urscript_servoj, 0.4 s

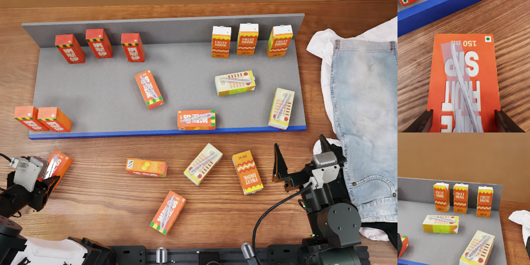R joints 9 -3 0 -4 -2 0, 237 -203 200, 98 19 -2, 19 -98 0, 93. L joints 63 102 41 -31 45 93, 213 409 21, 62 -34 -71, -48 -88 0, 41. Camera 38 2 901, 31 1 -95, -1 -100 -2
servoj([0.1599, -0.0569, 0.0029, -0.0638, -0.0360, -0.0003]) # right
rq_move(1) # right
servoj([1.1050, 1.7791, 0.7169, -0.5385, 0.7846, 1.6228]) # left
rq_move(144) # left

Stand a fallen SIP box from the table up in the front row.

servoj([1.0494, 1.6630, 0.8584, -0.7874, 0.6277, 1.4981]) # left
rq_move(163) # left
